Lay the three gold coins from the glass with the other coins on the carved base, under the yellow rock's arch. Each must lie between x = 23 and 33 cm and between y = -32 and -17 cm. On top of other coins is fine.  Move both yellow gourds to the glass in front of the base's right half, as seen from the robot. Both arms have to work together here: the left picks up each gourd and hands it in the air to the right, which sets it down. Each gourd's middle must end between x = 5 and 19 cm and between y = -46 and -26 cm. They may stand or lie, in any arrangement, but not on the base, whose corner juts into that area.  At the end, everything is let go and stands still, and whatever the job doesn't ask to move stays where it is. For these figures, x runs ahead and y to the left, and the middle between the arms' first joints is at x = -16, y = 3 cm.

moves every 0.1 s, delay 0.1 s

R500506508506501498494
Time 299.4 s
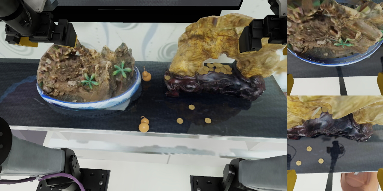C552 R575568336505590544600499491093 L435566347502589546600502491093

R500512515513501497494
R496522511514501496488
R493522508516501496488
R493519506515501496488
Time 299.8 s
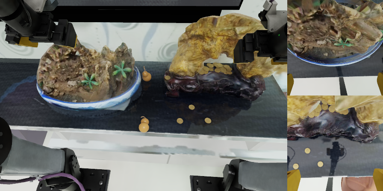C552 R573579336505588547600498492077 L435566347502589546600502491093

R494521506515501496488
R493523506514501497488
R491526505514500498488
R495512507512501498488
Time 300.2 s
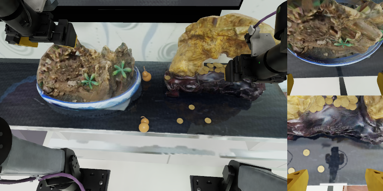C552 R569593334505585553600498494060 L435566347502589546600502491093

R495511507513501498488
R493514507514501498488
R489525502513501499488
R493515503511501499488
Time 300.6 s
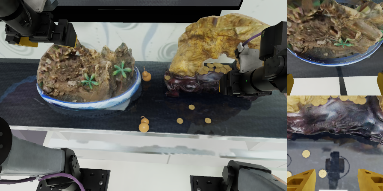C552 R565603332504582558600498496041 L435566347502589546600502491093

R494513506512502499492
R493514507513502500500
R489524502512501500500
R492515504511502500500
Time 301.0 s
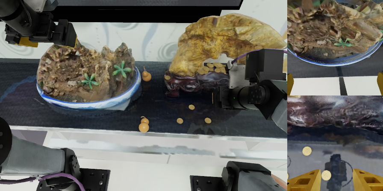C552 R562614330503579561600499497034 L435566347502589546600502491093

R492513506510501500500
R492513508511499500500
R490518505509498501500
R492514505508499501500
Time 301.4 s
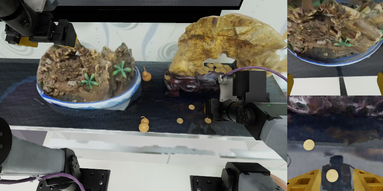C552 R558624328500578563600499500034 L435566347502589546600502491093

R495506507507500501500
R498503507506501500500
R499504505504501500500
R499506503
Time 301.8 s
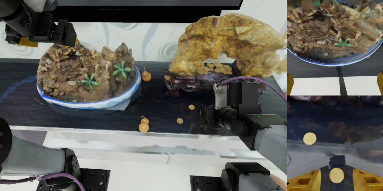C552 R557628328499577564600500502034 L435566347502589546600502491093

R500504503502501500500
R501504503
R501501503
R501502502502501500500
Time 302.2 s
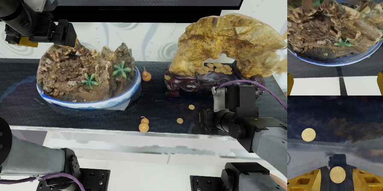C552 R557631327499578563600500502034 L435566347502589546600502491093

R501502501501501500500
R501501502501501500500
R501500502
R501499503
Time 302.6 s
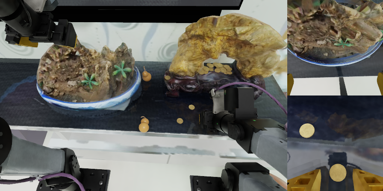C552 R556633326499579562600500502034 L435566347502589546600502491093

R501498503
R501497503
R501497503
R501497503
R501497503
R501497503
R501497503
R501497503
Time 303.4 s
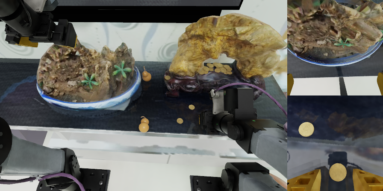C552 R556633326499578562600500502034 L435566347502589546600502491093

R501498502
R501498502
R500498501
R500498501
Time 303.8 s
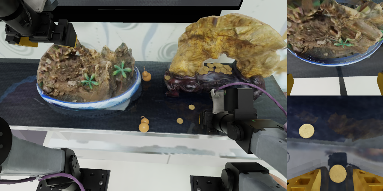C552 R557633327499578563600500502034 L435566347502589546600502491093

R501498501
R501498501
R501498501
R501498501
R501498501
R501498501
R500498501
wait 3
R501503500
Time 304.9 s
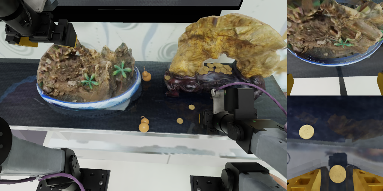C552 R557633327499577563600500501034 L435566347502589546600502491093

R501506500
R501509500
R501511499
R501511500
R501510500
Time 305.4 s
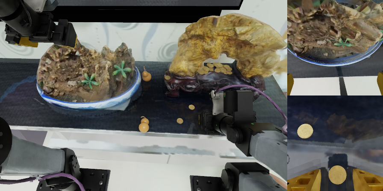C552 R557635327499577564600500501034 L435566347502589546600502491093

R500507500
R500504501
R500502501
R501502500
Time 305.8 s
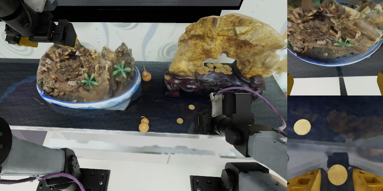C552 R557636327499577564600500501034 L435566347502589546600502491093

R500503499
R500504499
R500504499
R501504498
R501504498
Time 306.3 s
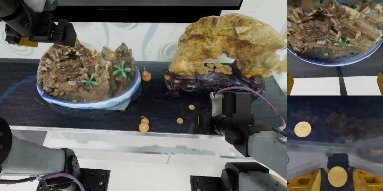C552 R557636327499576564600500501034 L435566347502589546600502491093

R501504498
R500504498
R500504498
R500504498
R501505498
R500506497
R500506497
R500506498
R500504499
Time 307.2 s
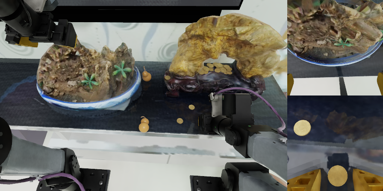C552 R557637327499576564600500501034 L435566347502589546600502491093

R500504498
R500504498
R501504498
R501504498
R500504498
R500504498
R500504498
R501504498
R500504498
R500504498
R500503498498500500494
R500503499498500500494
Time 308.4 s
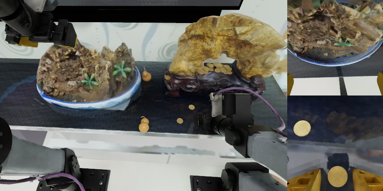C552 R557637327499576564600500501031 L435566347502589546600502491093

R500503499498500500488
R501502499498500500488
R501503499498500500488
R501502499498500500488
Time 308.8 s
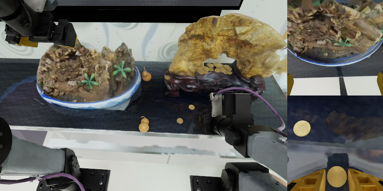C552 R557637327499576565600500501022 L435566347502589546600502491093

R504486502501500499494
R507469506505500498494
R511447515512502498494
R513433522518502498504
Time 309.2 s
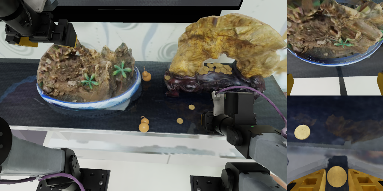C552 R559629329501571570600500498022 L435566347502589546600502491093

R513433525520502498500
R513438525521502498500
R514444531521503498500
R517443539524504497500
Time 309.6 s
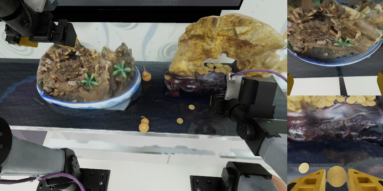C552 R564612336508556583600499491022 L435566347502589546600502491093

R520449543524506497500
R522458543522508497500
R520466541521507498500
R519468541521507498500
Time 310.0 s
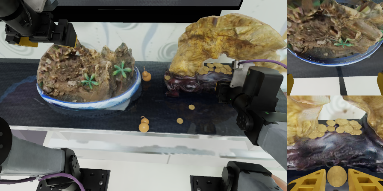C552 R569607347514544589599499485022 L435566347502589546600502491093

R518468541521506498500
R517468542522505497500
R517468542522505497500
R517466543523505497500
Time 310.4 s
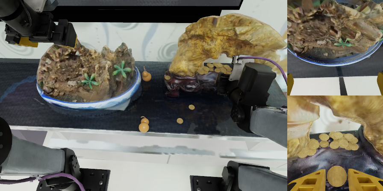C552 R573608357518535592598499481022 L435566347502589546600502491093

R517467544523505497500
R517471545523505497500
R513484536516504498500
R509493526511502499500
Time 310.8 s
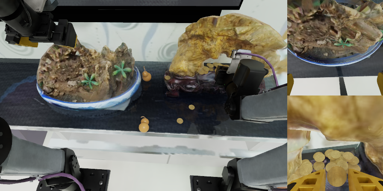C552 R576608368522523595597500477022 L435566347502589546600502491093

R506497517507501499500
R505500515504501499500
R504501513
R503500509502500499500
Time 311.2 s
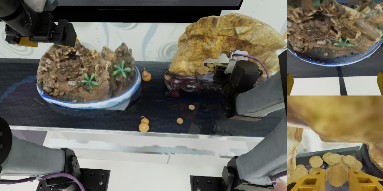C552 R577611371522523595597501477022 L435566347502589546600502491093

R501500506501499499500
R500499504
R499502503500498499500
R498505502499498499500
R497507501498498499500
R497507500498497499500
R498508500498498499500
R499507500498498499500
R497507500498498499500
R498508500498498499500
R498507500498498499500
R499507500498498499500
R499507500498498499500
R499507500498498499500
R498507500498498499500
R498508500498498499500
R498507500498498499500
R498507500
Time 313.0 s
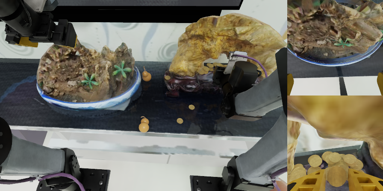C552 R577612371522523595597501477022 L435566347502589546600502491093

R498506500
R498506500
R499506500
R499506500
R498506500498498499514
R498506500498498499512
R498506500498498499507
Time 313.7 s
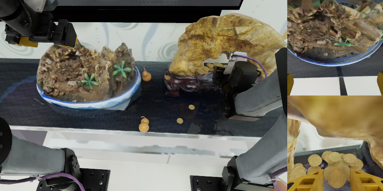C552 R577612371522523595597501477034 L435566347502589546600502491093

R498506500
R498506500
R498506500
R498506500
R497506500
R489514491491494500500
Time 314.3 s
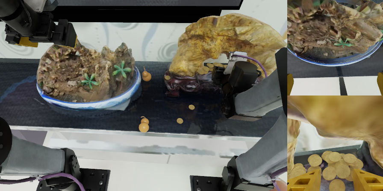C552 R577612371522523595597500477034 L435566347502589546600502491093

R482521480484490500500
R478519470481489500500
R477510464483489500500
R477508462483490501500
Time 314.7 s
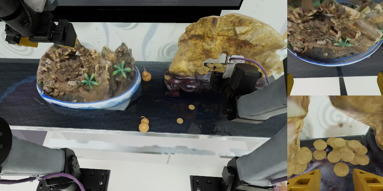C552 R573615364516534593599498484034 L435566347502589546600502491093

R477509461483490501500
R476510462483490501500
R477513461482490501500
R477515462481491500500
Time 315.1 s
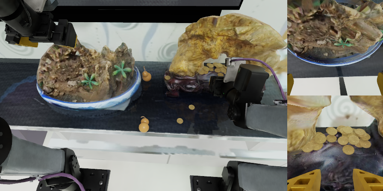C552 R568612354509543590600498491034 L435566347502589546600502491093

R477516462481492500500
R471521472483492500500
R468524483487492500500
R467532489487492500500
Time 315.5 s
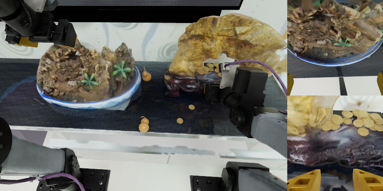C552 R558615347499554584600498503034 L435566347502589546600502491093

R474534492487494500500
R481532493488496500500
R486524496491497501500
R489517498494498501500
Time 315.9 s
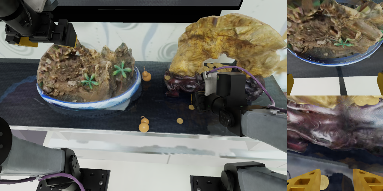C552 R549625345491565576599498513034 L435566347502589546600502491093

R491513498495499500500
R491509499497499500500
R493507500498499500500
R496506500498500500500
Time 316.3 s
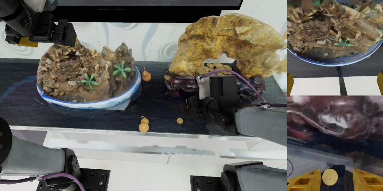C552 R546630343489569571599499517034 L435566347502589546600502491093

R497505500498501500500
R496505500498500500500
R495505500498500500500
R497504501
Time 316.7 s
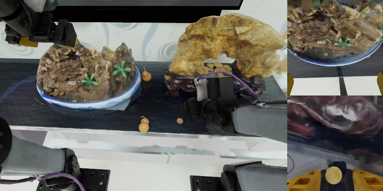C552 R545633342488572569598499518034 L435566347502589546600502491093

R497500502
R499498503
R499497503
R500498503
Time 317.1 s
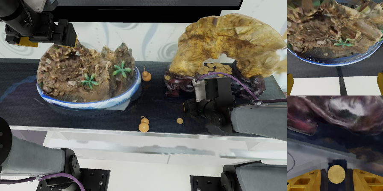C552 R544633342487572568598500519034 L435566347502589546600502491093

R500498503
R500498503
R500498502
R500498502
R501498502
R501498502
R501498502
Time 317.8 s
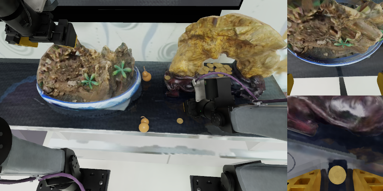C552 R544633342487572568598500518034 L435566347502589546600502491093

R501498502
R501498502
R501501502
R501504501
R501507500
R501510498
R500510498
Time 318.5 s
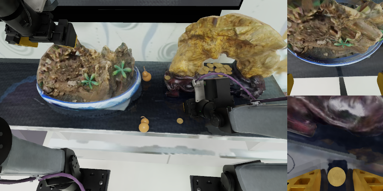C552 R544635343488572568598500518034 L435566347502589546600502491093

R500508499
R500504500
hold
hold
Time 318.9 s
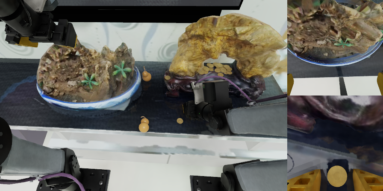C552 R544636343488571569598500517034 L435566347502589546600502491093

R501502498
R501502498
R501502498
R500501499
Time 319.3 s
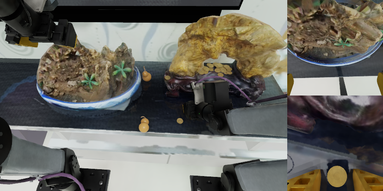C552 R544637343488571569598500517034 L435566347502589546600502491093

R500502499
R500501499
hold
R501501499
R501501499
R501501499
R500502499499500500494
R500502499499500500494
R500502499499500500488
R500502499499500500488
R500502499499500500488
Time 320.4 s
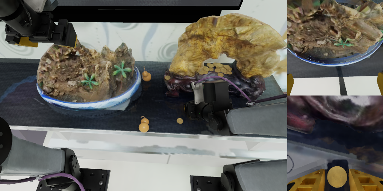C552 R544637343488571569599500517022 L435566347502589546600502491093

R500502499499500500488
R511492497501504498494
R522481495502509496494
R529459503509511497494
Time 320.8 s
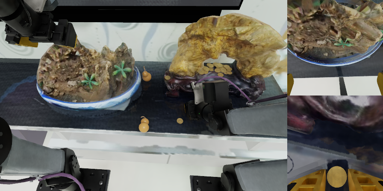C552 R545635343490570570599498516022 L435566347502589546600502491093

R531443510515512498504
R529438515518512499500
R526435518520510499500
R527435522523510499500
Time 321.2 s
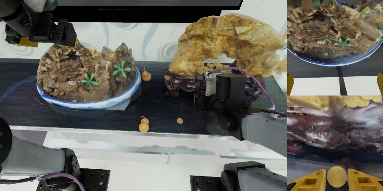C552 R554618346499556583600496503022 L435566347502589546600502491093

R530436525524510499500
R531443530525510499500
R531444535526509500500
R521455529521506499500
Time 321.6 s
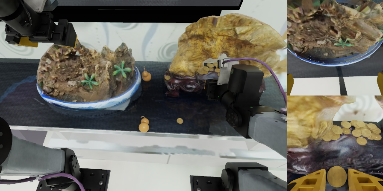C552 R563608352509542590600497491022 L435566347502589546600502491093

R521461529520505500500
R522464531521505500500
R530468535521508500500
R532467537523510500500
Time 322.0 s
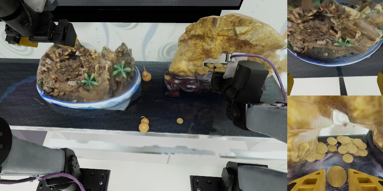C552 R570608359517534593599498483022 L435566347502589546600502491093

R528468539523508500500
R525471539523507499500
R518470528520505498500
R512478519514503498500
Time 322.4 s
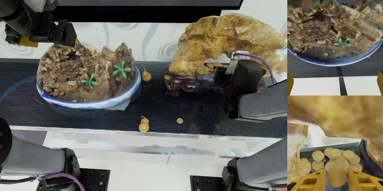C552 R577610369522525594597500477022 L435566347502589546600502491093

R508483512509502499500
R507493511505502499500
R506499510502502500500
R506495509503502500500
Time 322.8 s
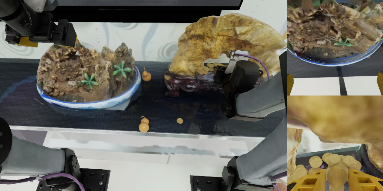C552 R577612370523524594597500476022 L435566347502589546600502491093

R504492507503501499500
R503490505504500499500
R502492504503499499500
R501495502502499499500
R499498501501498499500
R498500500500498499500
R498501500
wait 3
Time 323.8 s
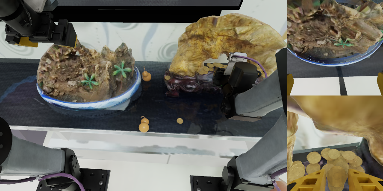C552 R577613370523525594597501476022 L435566347502589546600502491093

hold
hold
R499498500
R499498500
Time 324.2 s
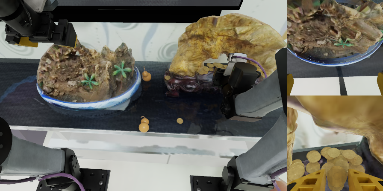C552 R577613370523525594597501476022 L435566347502589546600502491093

R499498500
R499498500
R500498501500499499514
R500498501500499499512
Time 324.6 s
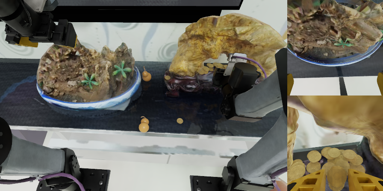C552 R577613370523525594597501477026 L435566347502589546600502491093

R500498501500499499507
hold
R500498501
R500498501
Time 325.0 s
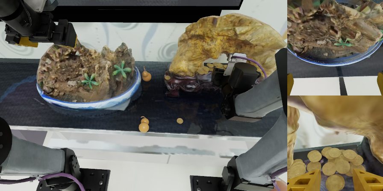C552 R577613370522525594597500477034 L435566347502589546600502491093

R500498500
hold
R492506490494495500500
R483514480487490500500
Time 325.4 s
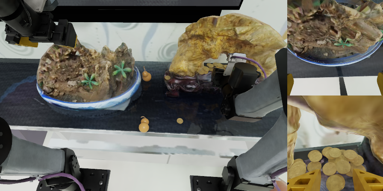C552 R576614370521525594598500478034 L435566347502589546600502491093

R477515468483488500500
R475512461482487500500
R475511459483488500500
R475514457482488500500
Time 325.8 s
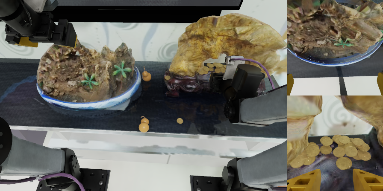C552 R570613361511535593599497489034 L435566347502589546600502491093

R476516458482489500500
R477516458482490500500
R477514459482490500500
R477513460483489500500
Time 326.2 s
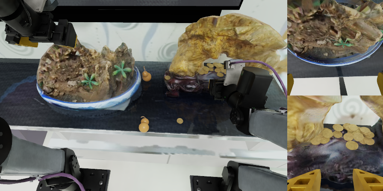C552 R565611351504543590600495498034 L435566347502589546600502491093

R477511460483490500500
R477507462484490499500
R476508463484492499500
R477507466485495498500
